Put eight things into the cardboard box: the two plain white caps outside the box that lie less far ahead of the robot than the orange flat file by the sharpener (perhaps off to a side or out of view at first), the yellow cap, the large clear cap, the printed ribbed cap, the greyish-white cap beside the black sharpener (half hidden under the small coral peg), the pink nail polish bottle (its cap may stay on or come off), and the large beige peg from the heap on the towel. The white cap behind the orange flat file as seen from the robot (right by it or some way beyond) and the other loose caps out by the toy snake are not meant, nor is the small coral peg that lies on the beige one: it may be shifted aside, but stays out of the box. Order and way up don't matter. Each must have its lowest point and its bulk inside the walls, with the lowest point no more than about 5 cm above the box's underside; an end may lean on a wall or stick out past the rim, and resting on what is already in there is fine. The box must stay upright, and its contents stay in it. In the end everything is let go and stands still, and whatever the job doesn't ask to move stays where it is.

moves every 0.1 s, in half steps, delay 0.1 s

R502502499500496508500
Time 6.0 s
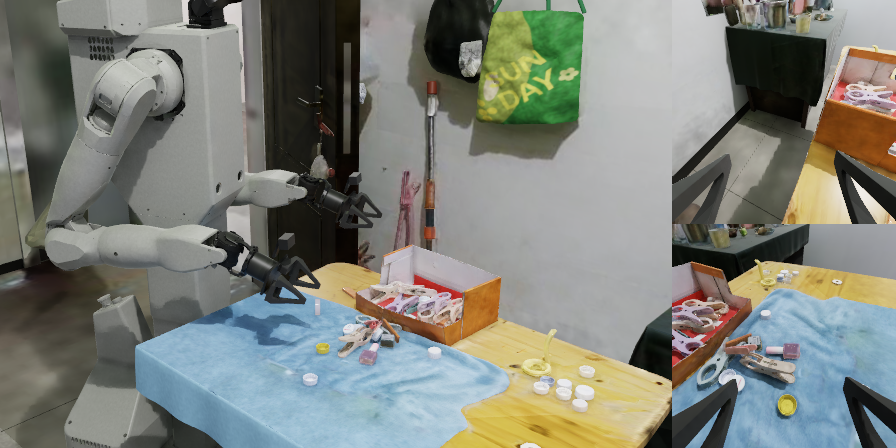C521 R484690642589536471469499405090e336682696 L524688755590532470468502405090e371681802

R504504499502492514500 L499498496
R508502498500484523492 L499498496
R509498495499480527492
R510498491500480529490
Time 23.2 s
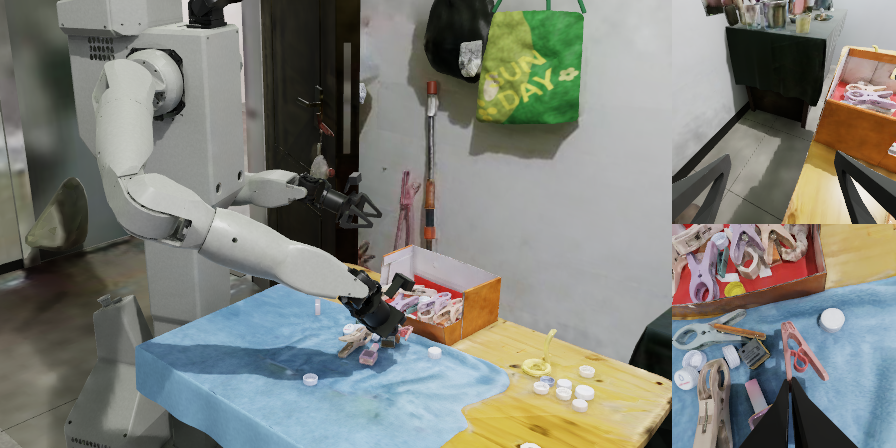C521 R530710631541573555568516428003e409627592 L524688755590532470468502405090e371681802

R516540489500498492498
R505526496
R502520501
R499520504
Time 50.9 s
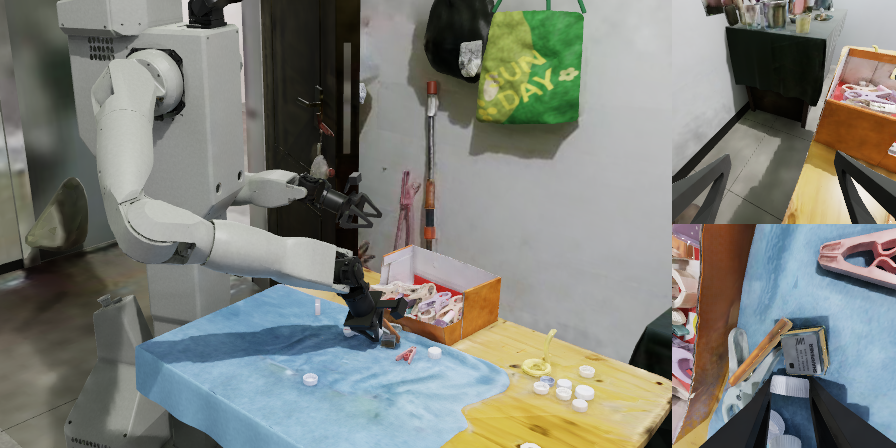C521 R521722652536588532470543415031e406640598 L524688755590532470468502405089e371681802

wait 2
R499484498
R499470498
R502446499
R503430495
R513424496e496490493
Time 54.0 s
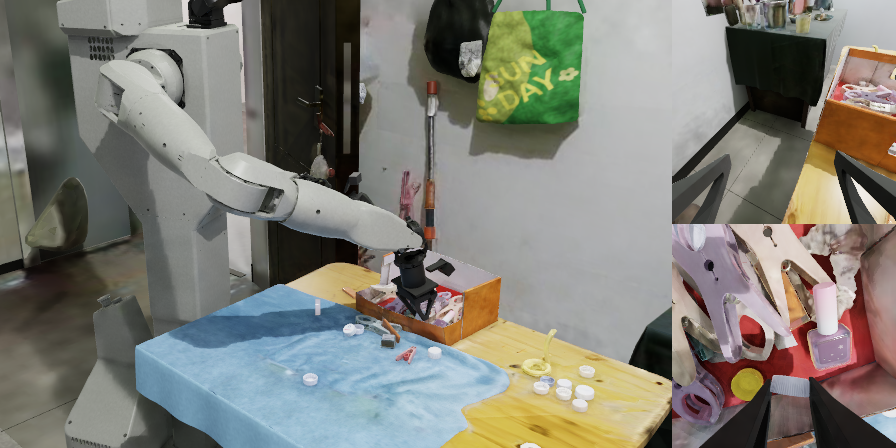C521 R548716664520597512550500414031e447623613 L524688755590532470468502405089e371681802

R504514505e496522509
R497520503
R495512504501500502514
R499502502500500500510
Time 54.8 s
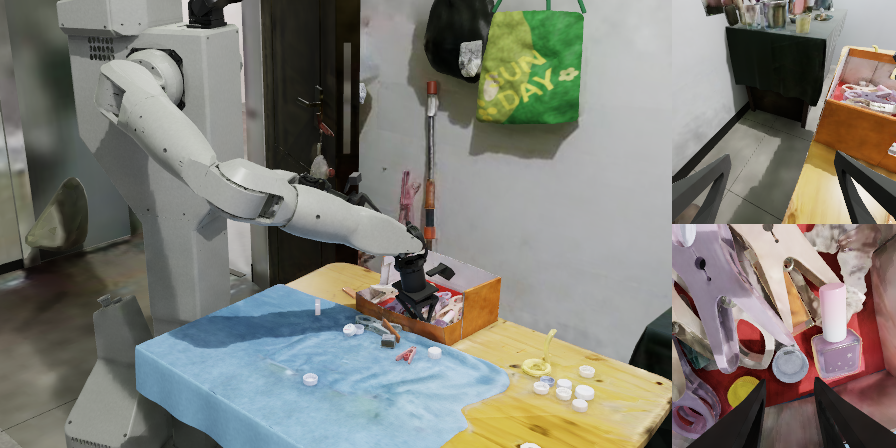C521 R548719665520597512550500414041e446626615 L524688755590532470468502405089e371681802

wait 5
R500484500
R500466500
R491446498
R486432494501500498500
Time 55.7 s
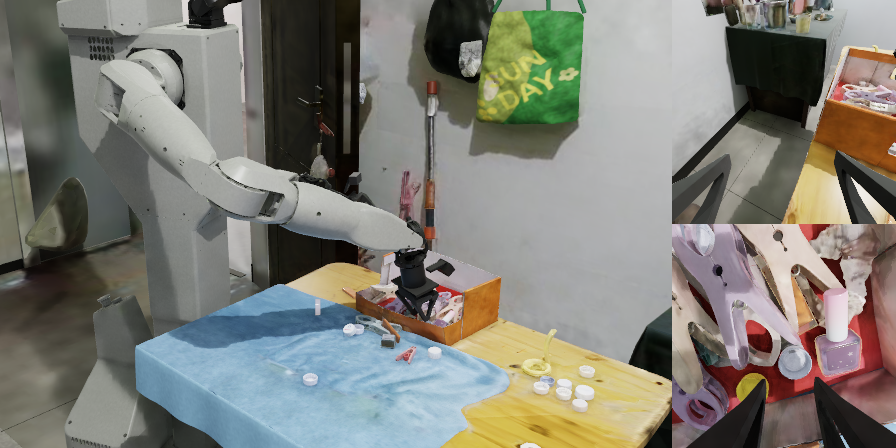C521 R548714667520597513551501414041e445623612 L524688755590532470468502405089e371681802

R462450482502500493500
R443472474503498489500
R421502476506498492500
R413518477507500494500
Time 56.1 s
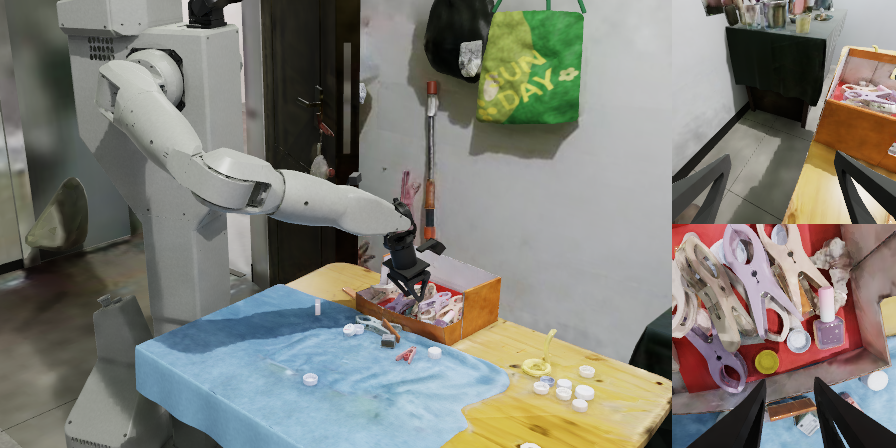C521 R539705665526595516553500415041e437619604 L524688755590532470468502405089e371681802

R417514479506500492506
R421510485506498492506
R422506482504498493505e415518461
R424508482504498493500e412520466
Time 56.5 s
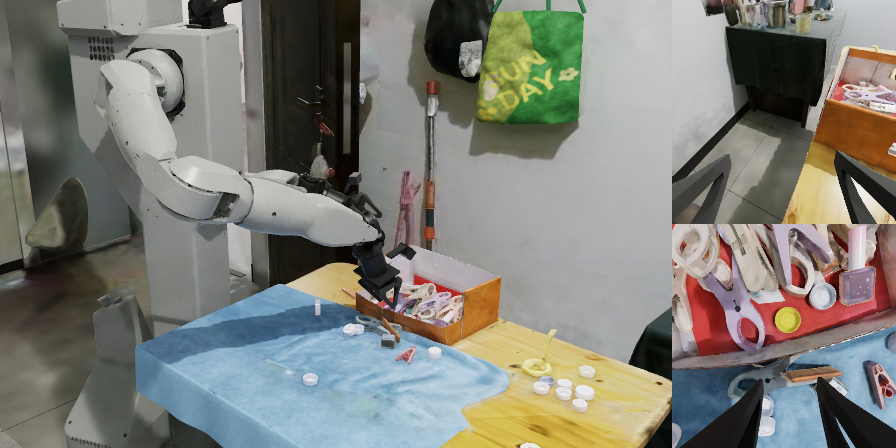C521 R525706663531593520554500416046e423620595 L524688755590532470468502405089e371681802

R419516483507500494500
R420520483505500496500
R446510484503500495500
R463512487
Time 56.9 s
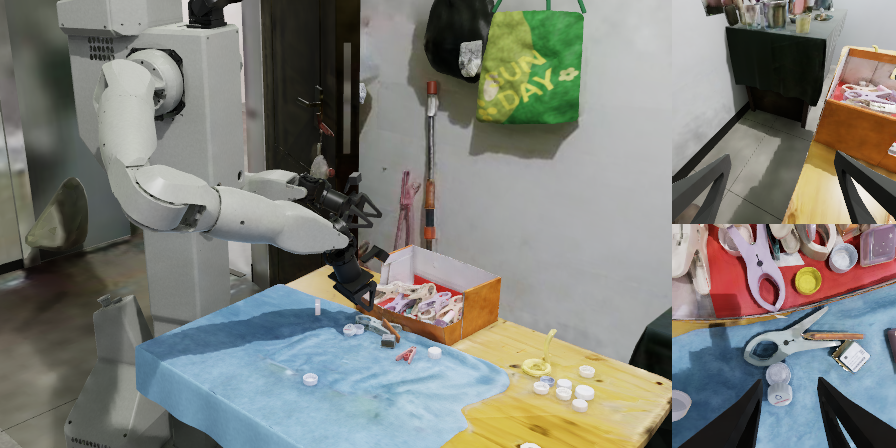C521 R511709661534591524555501417047e410622590 L524688755590532470468502405089e371681802

R475516490503500495500e461516494
R474518497e464522498
R466526499
R470524496
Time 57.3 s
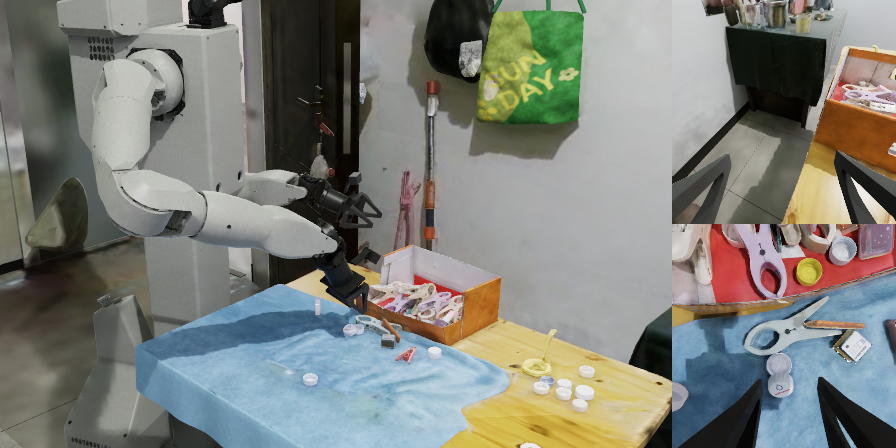C521 R508711660537589525555500417047e404624589 L524688755590532470468502405089e371681802

R486516494
R495514497
R499516498
R499516498e491516505
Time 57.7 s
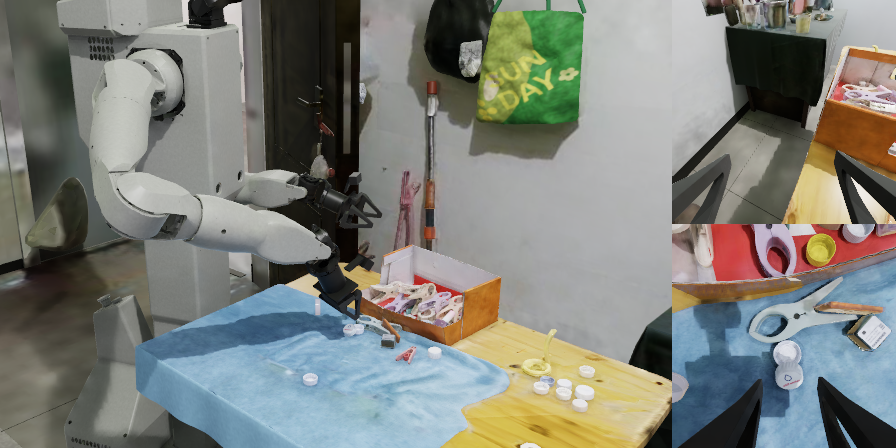C521 R506713660537589525555500417047e402625589 L524688755590532470468502405089e371681802

R497516497e489516505
R492514502
R493508504
hold
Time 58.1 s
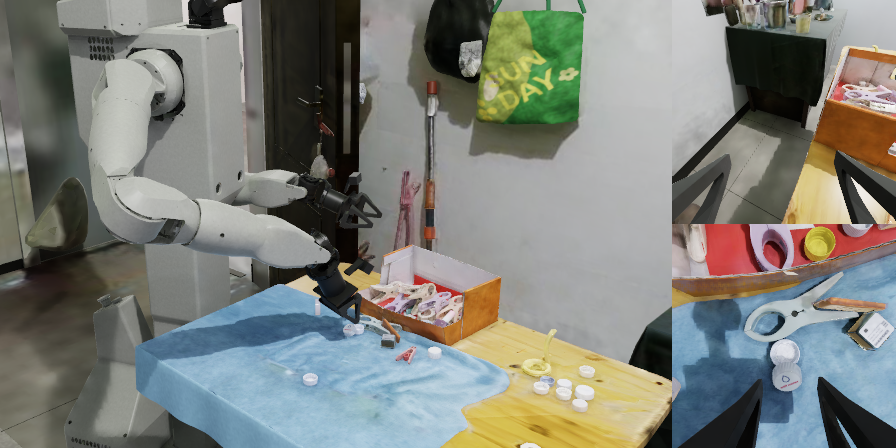C521 R506715659537589525555500416047e402627590 L524688755590532470468502405089e371681802

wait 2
R500514500
R500524500
R498526501
R495522504
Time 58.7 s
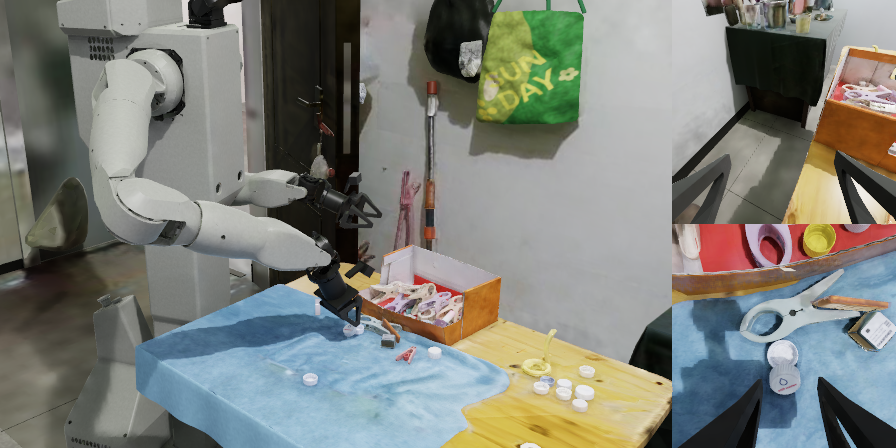C521 R506718659537590524555500416047e402628590 L524688755590532470468502405089e371681802

R499518502
R500516500
R498518501e493516506
R499518502e493518506
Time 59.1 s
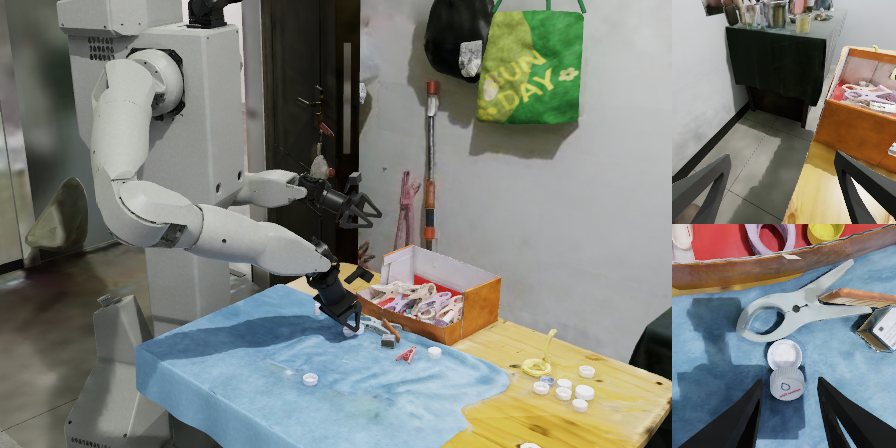C521 R506721659537589525555500417047e402630591 L524688755590532470468502405089e371681802

R495522504
R494514502500500500470
R500504500501500498470
R502500499501500498483
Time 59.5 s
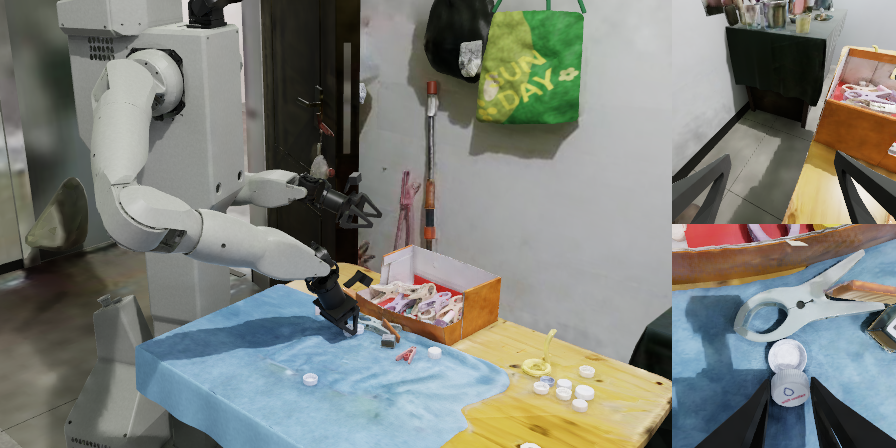C521 R506723660538589525555500417030e402632592 L524688755590532470468502405089e371681802

R499502498500500500488
R499502498500500500488
R499502498500500500488
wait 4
R498484501
R498468501
R500446500
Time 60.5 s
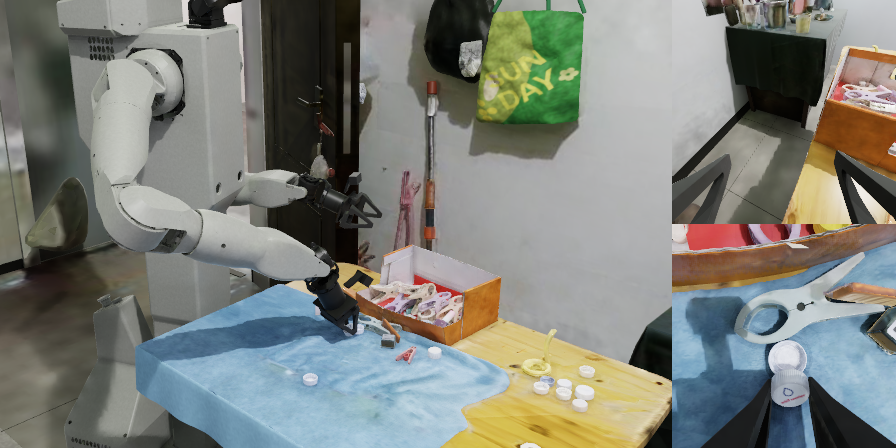C521 R505722661537589526556501417030e401631592 L524688755590532470468502405089e371681802

R505428496
R516426506498500499490
R522434519
R530458540497500505490
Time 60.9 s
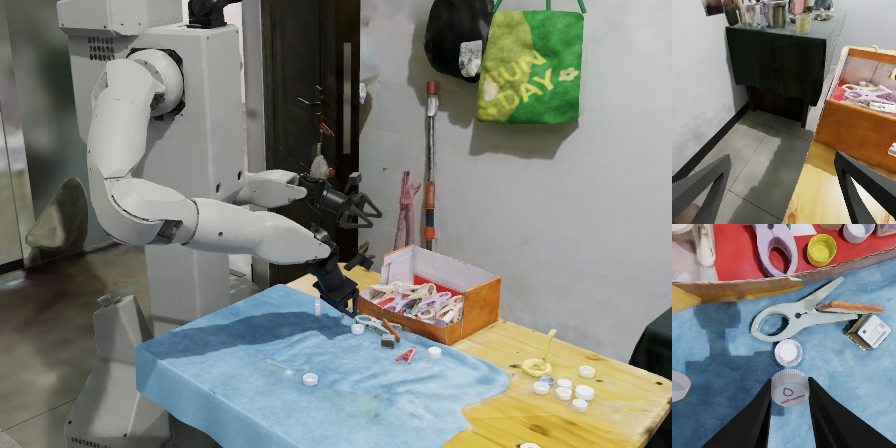C521 R506710660537590524555500416030e403628591 L524688755590532470468502405089e371681802

R536474561496500507490
R541488574496498507490e585502530
R541494574496498507490e588496532
R549490563493498506490
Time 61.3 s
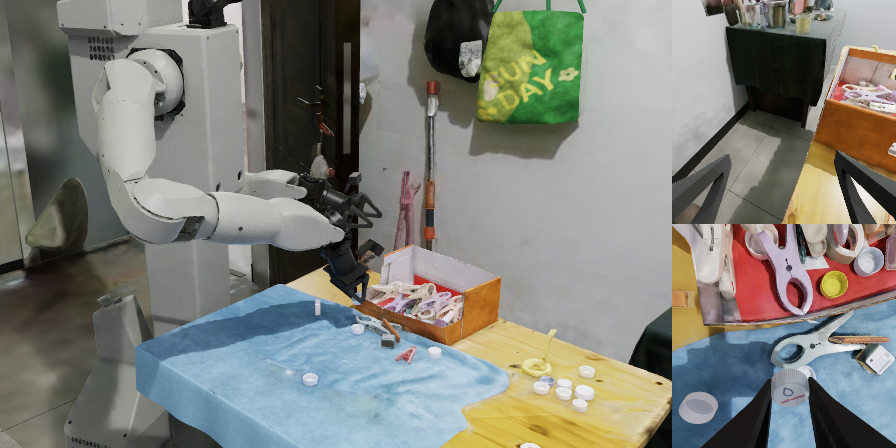C521 R511708672530593521555502416030e414629595 L524688755590532470468502405089e371681802

R555484564495498504490
R546492570495498505490
R537502566496498509490e586484542
R524502543497498505490e563472524
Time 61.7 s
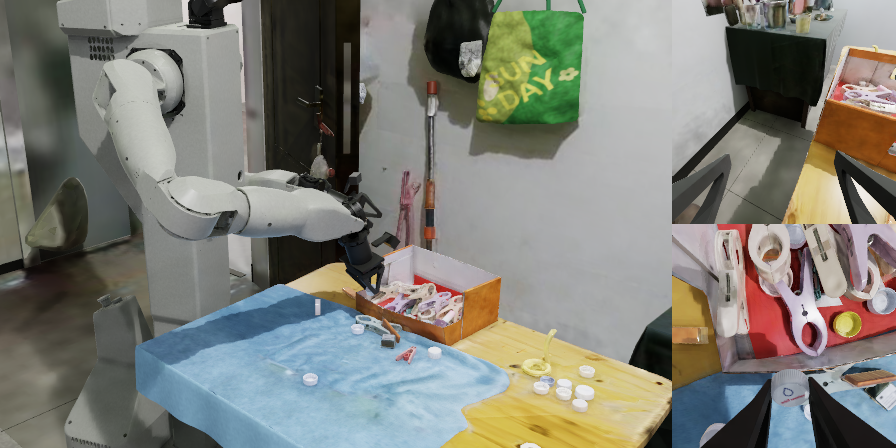C521 R519709683525595518555501416030e427630602 L524688755590532470468502405089e371681802

R531502529498498499490
R530512519498500499490
R519526517
R505520517
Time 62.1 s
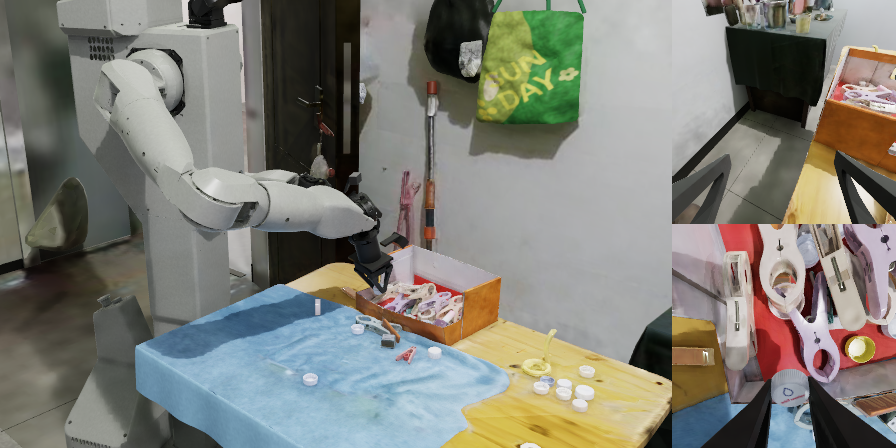C521 R525711687525596516555500416030e435628606 L524688755590532470468502405089e371681802

R500518515e517494510
R502518506e514492506
R504516501
R509508502
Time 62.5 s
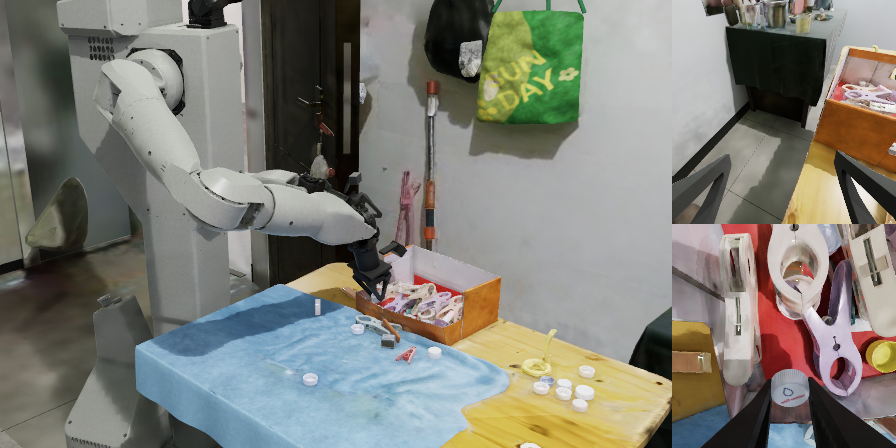C521 R524715689524596517555501417030e437629608 L524688755590532470468502405089e371681802

R503512503
R501512504
R499516504
R499514504
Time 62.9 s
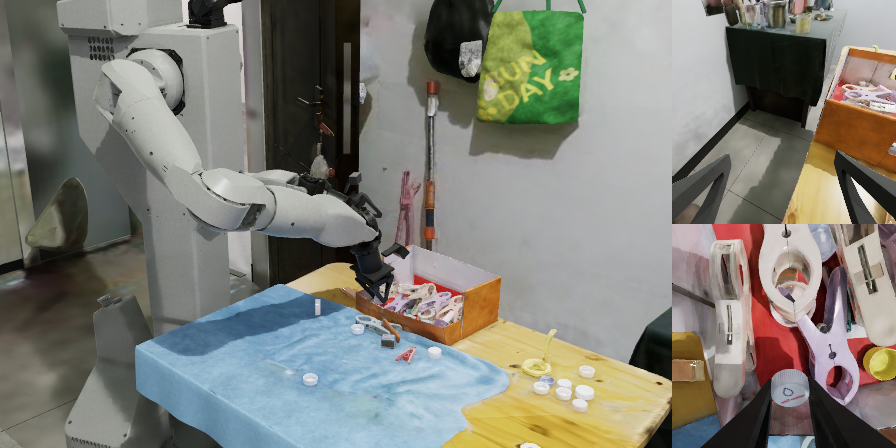C521 R525717689524596517555500417030e438629609 L524688755590532470468502405089e371681802

R501508504498500501514
R501502504498500501510
R501498504500500500507
hold
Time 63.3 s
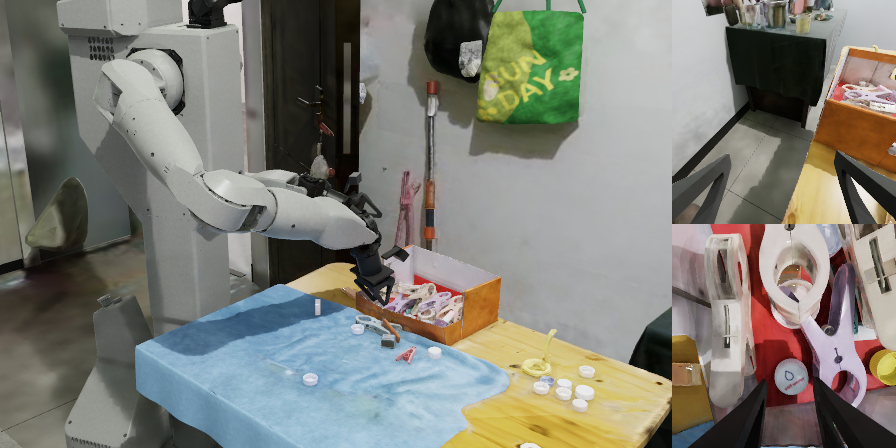C521 R525718689524596516555500417040e438630610 L524688755590532470468502405089e371681802

hold
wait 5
R500484500
R500470500
R500448500
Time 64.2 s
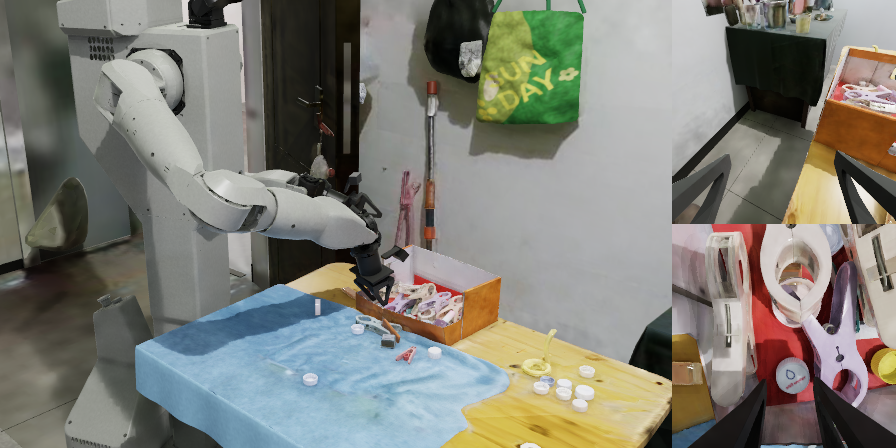C521 R524717690523596516556501417040e438629609 L524688755590532470468502405089e371681802

R503430497
R492436492501492498500
R479450493503484497500
R466472491503474497500
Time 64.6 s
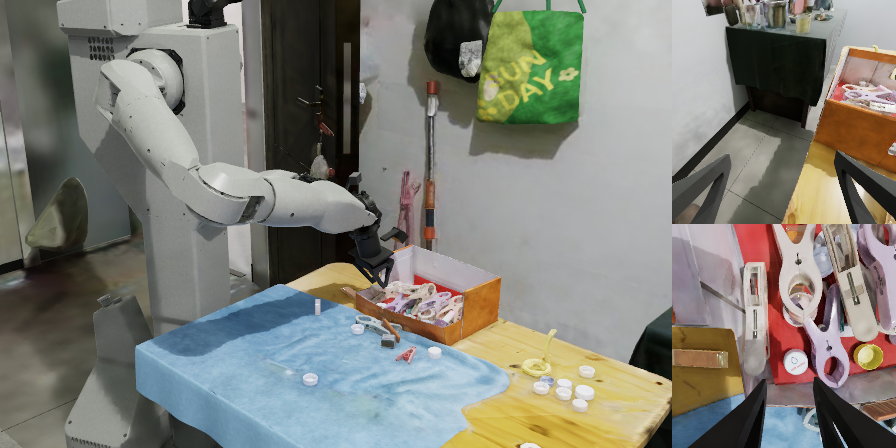C521 R523705691524595520560501420040e437624605 L524688755590532470468502405089e371681802

R461486488503468497500
R459494487505464496500
R461490488505464495500
R463488487505466495500e465488472
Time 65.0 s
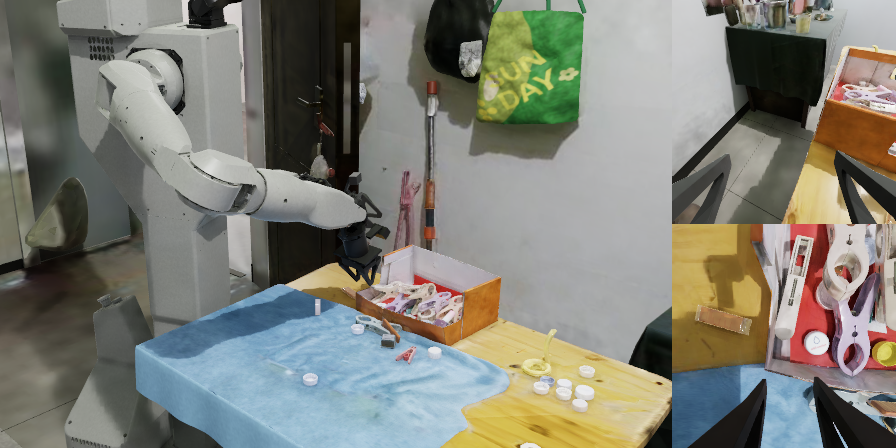C521 R513705689519594528578503438040e433617600 L524688755590532470468502405089e371681802

R460490490507464494500e458504476
R452504491507466496500
R439514488506464500500
R450502491506464498500e466502481
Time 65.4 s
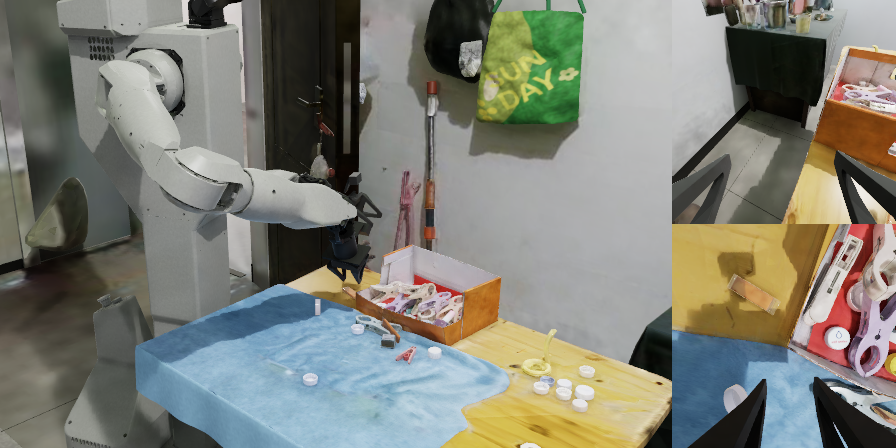C521 R502706689511592537592505461040e427615595 L524688755590532470468502405089e371681802

R464488491507464494500e460512484
R459498493507466494505
R438514492504464501505
R450508493506464498500e468516490
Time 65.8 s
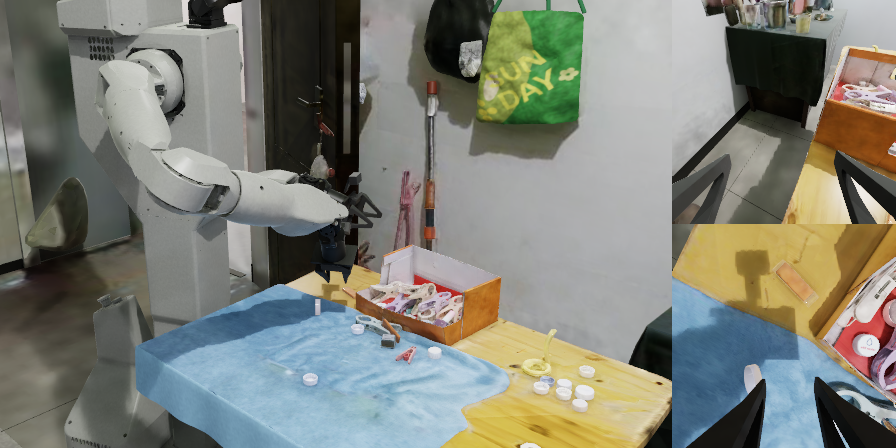C521 R493706688503590543599503486043e421615592 L524688755590532470468502405089e371681802

R469496494507464494500e467526493
R473510493505474496500
R459532493501486504500
R472526497501492502500e471538502
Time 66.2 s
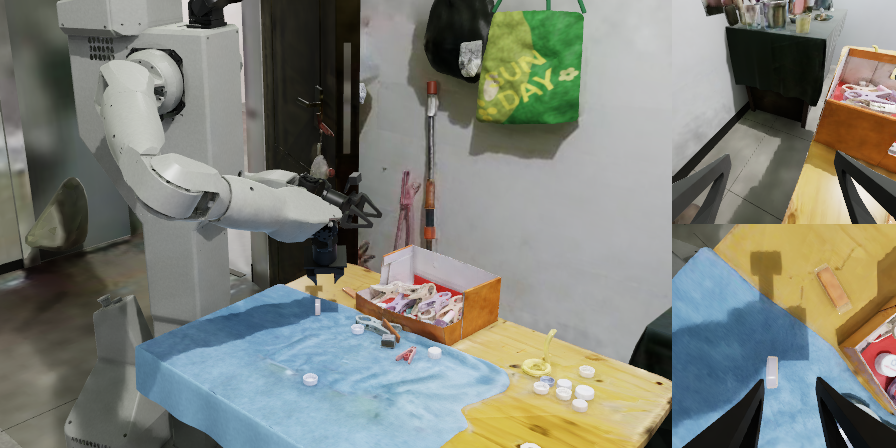C521 R487706687497589546600501505044e417618592 L524688755590532470468502405089e371681802

R485514498502492499500e468544505
R489510499e470540504
R481524499
R487524499
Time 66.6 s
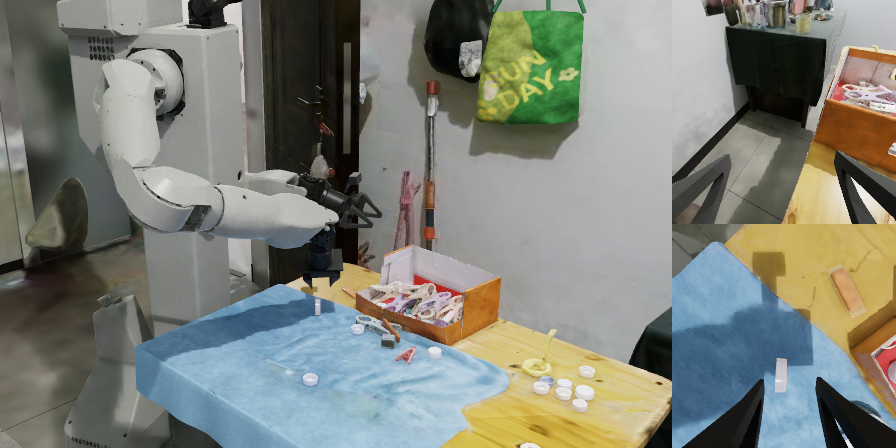C521 R486708687496588547600500509044e413624592 L524688755590532470468502405089e371681802

R499518498e482534509
R503514497e480538510
R494518500
R482520501
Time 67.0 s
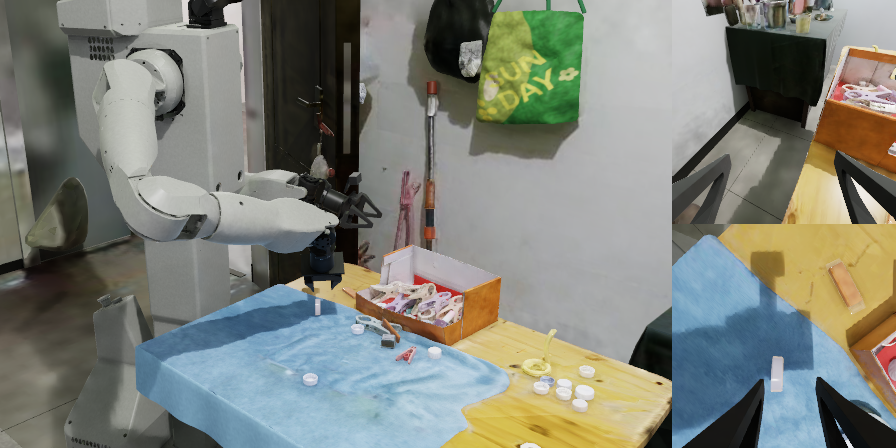C521 R487710686497588547600499508044e411628593 L524688755590532470468502405089e371681802

R492508500
hold
R504498499
hold
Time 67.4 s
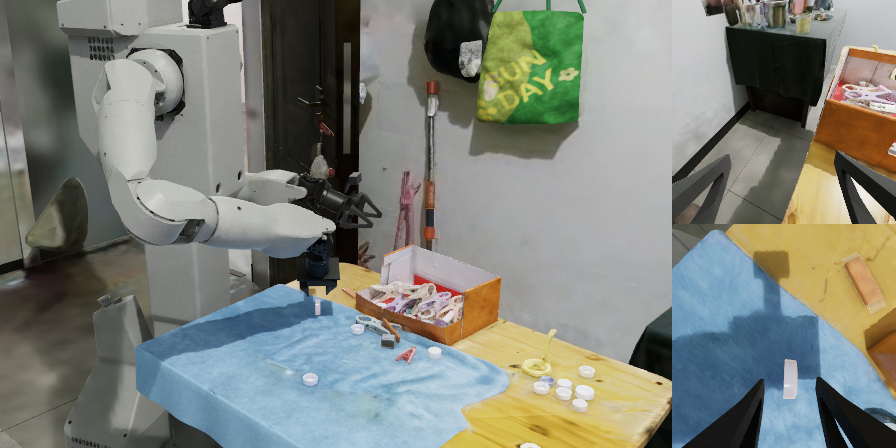C521 R485711687496588547600501508044e410630594 L524688755590532470468502405089e371681802

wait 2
R500510500500502500500
R500520500500506500500
R499528502
R495532504e487532512
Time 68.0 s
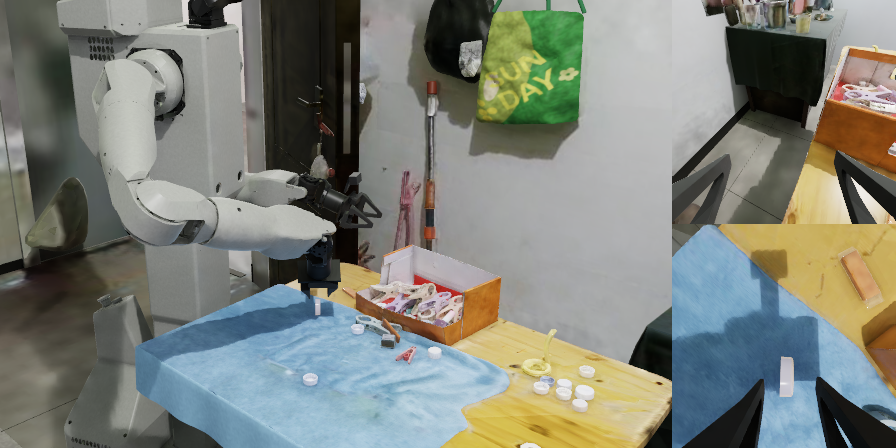C521 R486714686497588547600500506044e409631594 L524688755590532470468502405089e371681802

R497526505500502500500e487532512
R491522507
R488522508
R497516503
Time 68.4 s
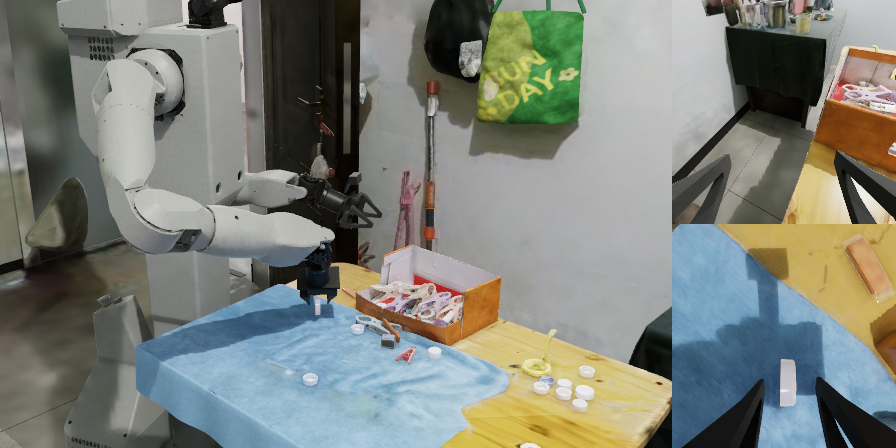C521 R486718686498588547600500505044e408634595 L524688755590532470468502405089e371681802

R501516504
R499516504
R497518505e494518508
R495512504502500501460e493516506
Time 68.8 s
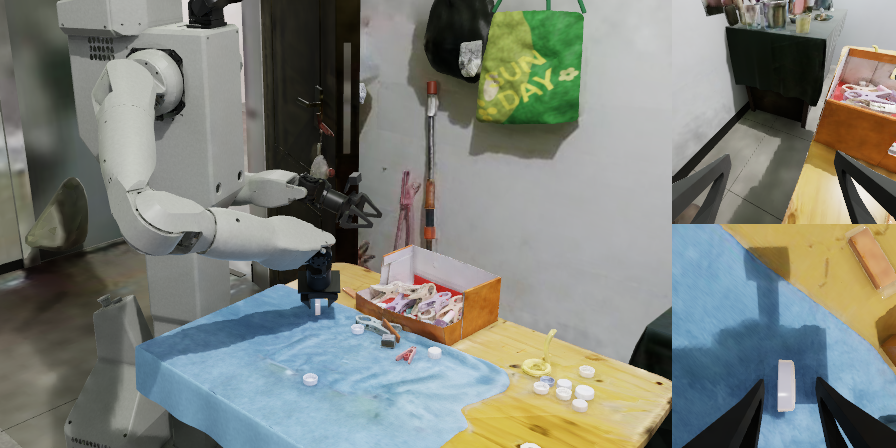C521 R486720686498589546600500505044e408636596 L524688755590532470468502405089e371681802

R493508504502500501460
R495504504501500502471
R499502502500500500490
R499500502500500500490
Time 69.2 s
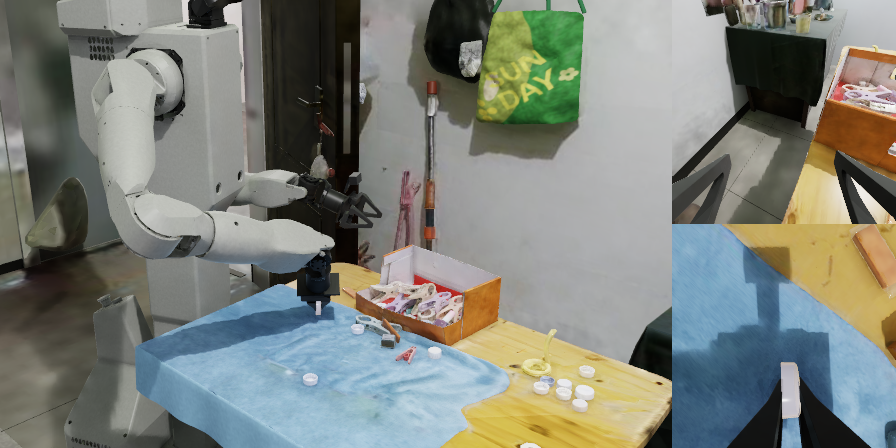C521 R486721686498588547600500504012e407637597 L524688755590532470468502405089e371681802

R499500502500500500490
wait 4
R500484500
R500468500
R502444499
R503430497
R519428495499506498490
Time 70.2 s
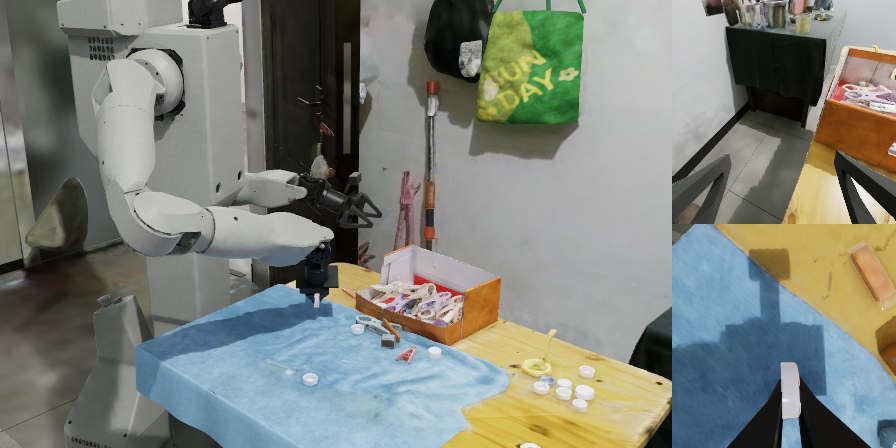C521 R485713688497588547600501505012e408635596 L524688755590532470468502405089e371681802

R529436500498508501490
R543458507496522501490
R557474511494532502490
R566488519494536502490
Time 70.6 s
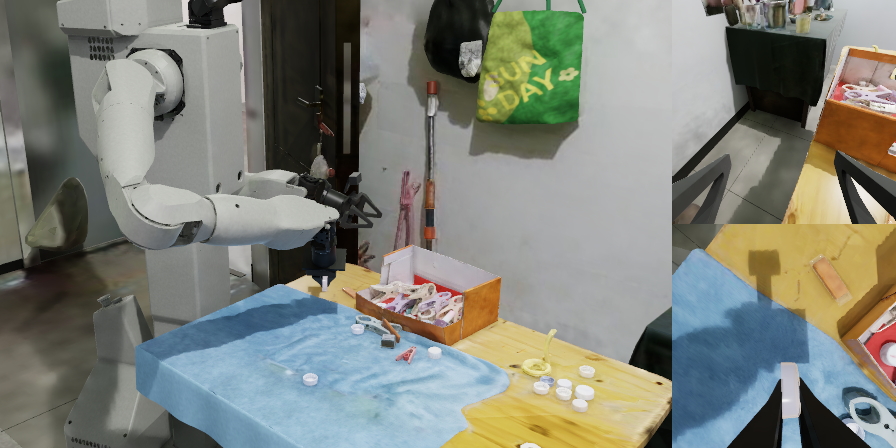C521 R494703687504590544599501489012e410633596 L524688755590532470468502405089e371681802

R563498524493536504490e535540536
R566506521493536504490e535544542
R565506525495534504490
R565504525495534504490
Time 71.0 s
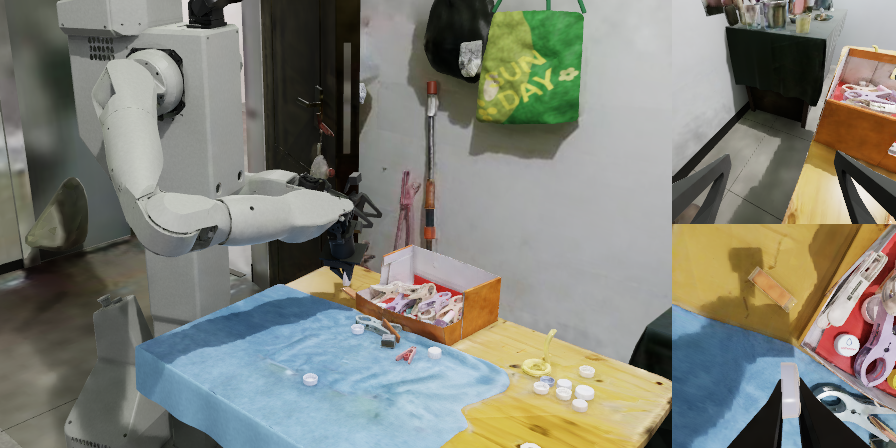C521 R507703690512592537593502464012e417638602 L524688755590532470468502405089e371681802

R567502525495536504490
R569502524495536504490
R580496513491542505490e621384504
R604490500485552500490e629382516
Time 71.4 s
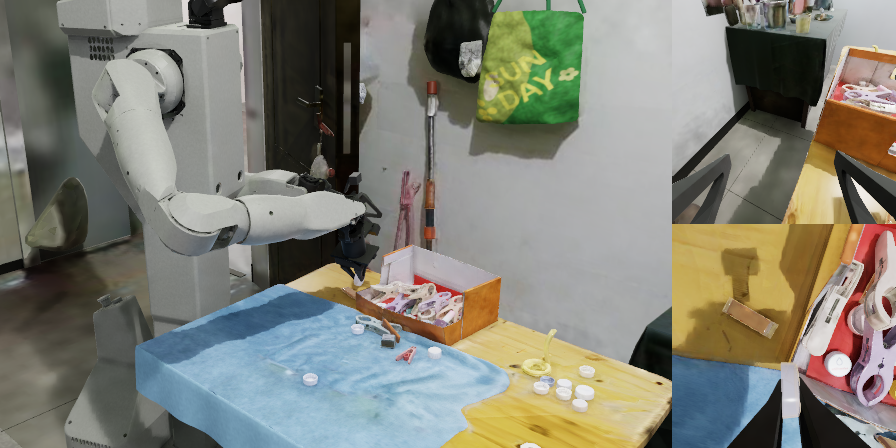C521 R514706696514593534586505450012e427637607 L524688755590532470468502405089e371681802

R613494498484560500490e627396533
R596516502484548502490e607428541
R576534504486536502490e585458545
R556538501490522501490e557484540
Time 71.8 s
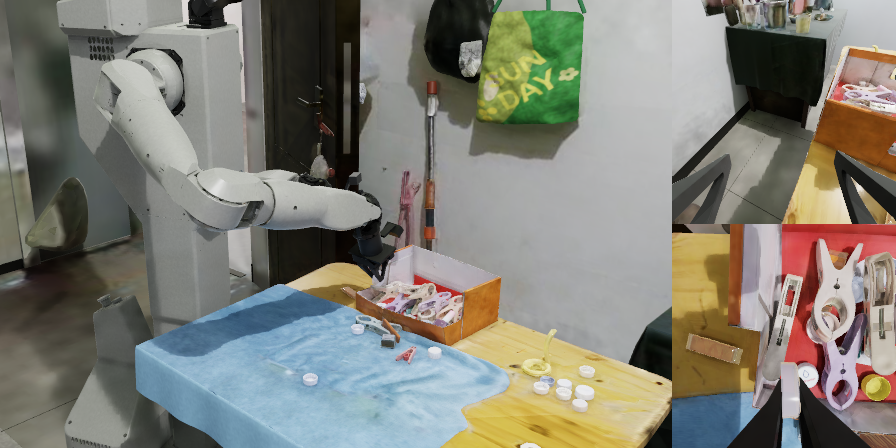C521 R527709695521595523570501429012e439628609 L524688755590532470468502405089e371681802

R531526506
R507520509
R499524496
R497524497
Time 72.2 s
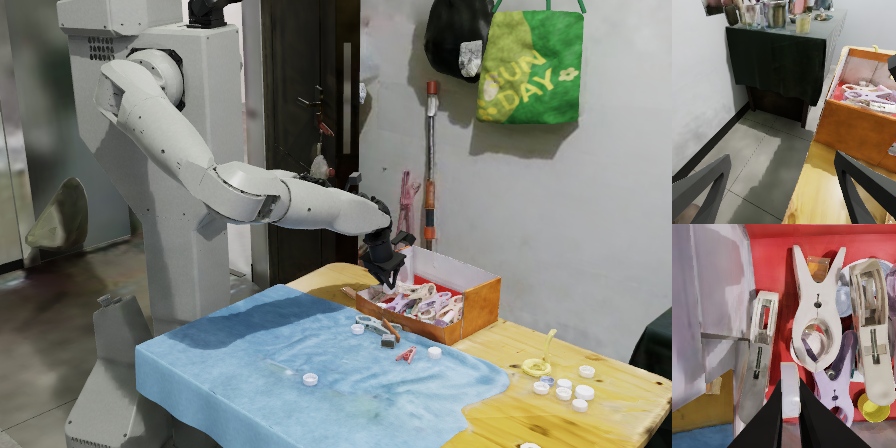C521 R531714696522595521569500427012e445628614 L524688755590532470468502405089e371681802

R500518500
R502514499
R502514501
R499516502
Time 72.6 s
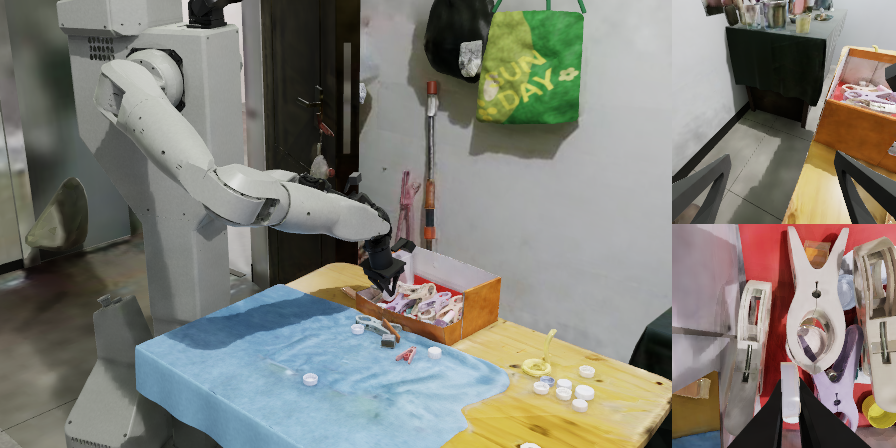C521 R531717695522595521568500427012e444629614 L524688755590532470468502405089e371681802

R499510502500498500514
R498504501500498500513
R502500499500500500511e494510502
Re494510502
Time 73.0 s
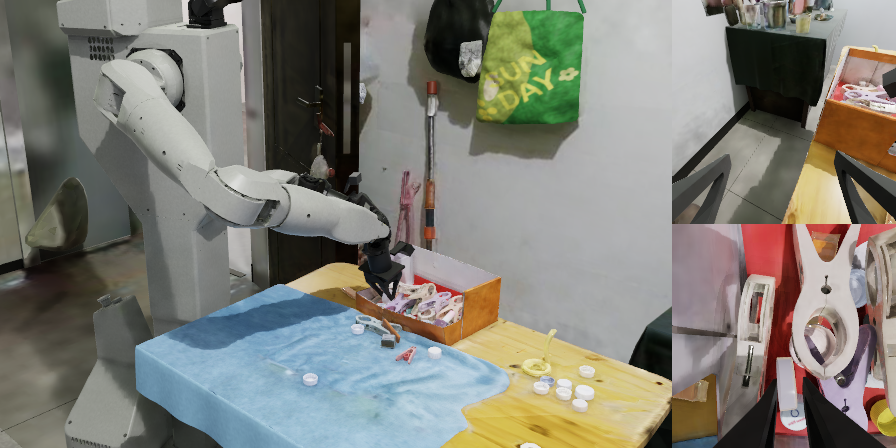C521 R531718696522595521569500428023e444629615 L524688755590532470468502405089e371681802

hold
R498504499
hold
hold
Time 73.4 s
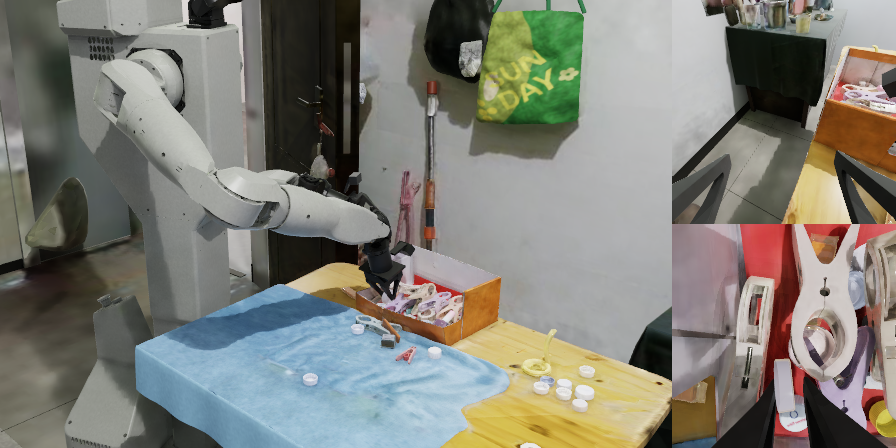C521 R531719696522595521569500428023e444630615 L524688755590532470468502405089e371681802

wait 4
R500484500
R500468500
R500444500
R501428496
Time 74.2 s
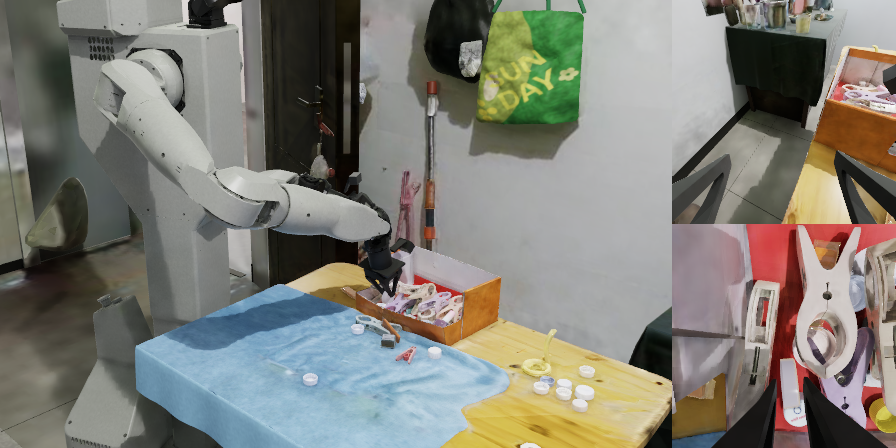C521 R530714697521595521569501428023e443628613 L524688755590532470468502405089e371681802

R492438471501498496505
R483452453503496495505
R472480435503498495508
R464504429503498495505
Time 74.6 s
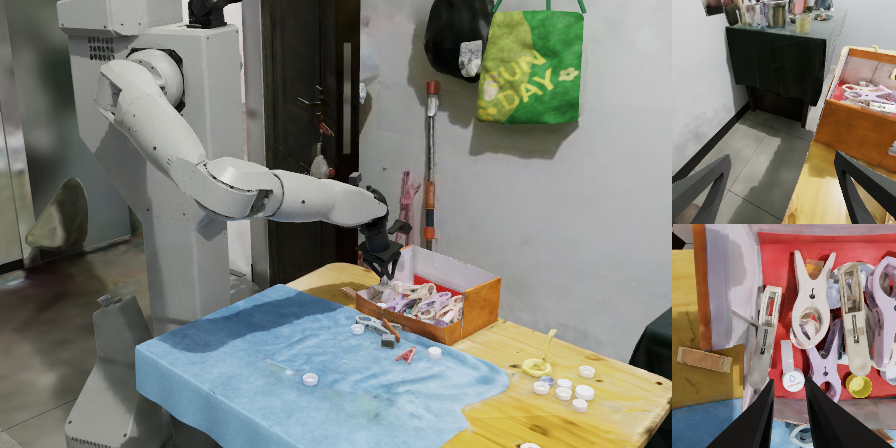C521 R528703692523594524571501430029e439623607 L524688755590532470468502405089e371681802

R460514430503496495508
R460512432503496497506
R463506435503496495508e433502460
R467504434505496495505e427510462
